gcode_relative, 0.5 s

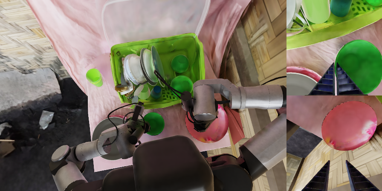R 165 -281 229, -23 -23 -95, 62 -78 4, 40. L 266 -7 82, 36 -36 -86, -49 -86 16, 5. Camera 150 17 1076, 24 -5 -97, -22 -98 0

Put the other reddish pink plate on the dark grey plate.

T1 G91 G1 X0.0 Y0.0 Z0.0 A0.0 B0.0 C0.0 S40.4
T2 G91 G1 X-0.4 Y-0.1 Z-0.9 A0.0 B-0.1 C0.0 S25.5
